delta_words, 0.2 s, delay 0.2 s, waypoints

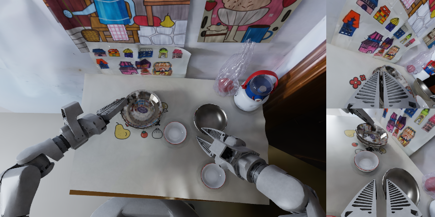R 129 716 138, -42 73 54, 52 -29 80, 26. L -163 711 265, 65 34 67, 69 -63 -35, 7. Base. Camera 769, -2 95 32, 100 2 0

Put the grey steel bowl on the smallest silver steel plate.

R left 2 down 9 away 7 tipaway 0 close 26 L left 1 down 7 tipaway 0 close 7 B499499500
